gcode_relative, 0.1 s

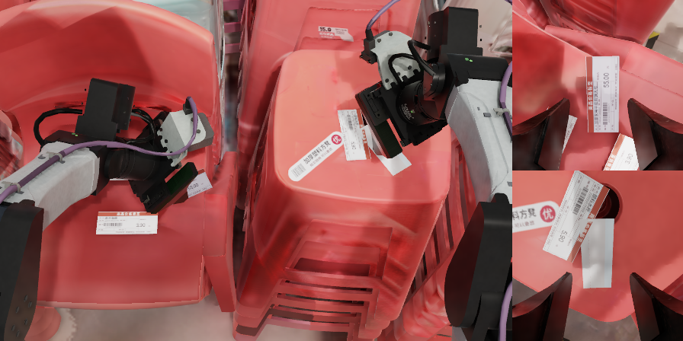R 489 -267 120, 40 22 -89, 53 -85 3, 62. L 459 63 39, 29 -66 -70, -92 -39 -2, 62. Camera 2 -1 928, 47 -6 -88, -3 -100 6

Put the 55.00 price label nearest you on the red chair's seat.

T1 G91 G1 X0.0 Y0.0 Z0.0 A0.0 B0.0 C0.0 S62.2
T2 G91 G1 X-0.8 Y0.5 Z-3.8 A0.1 B0.5 C0.0 S62.0
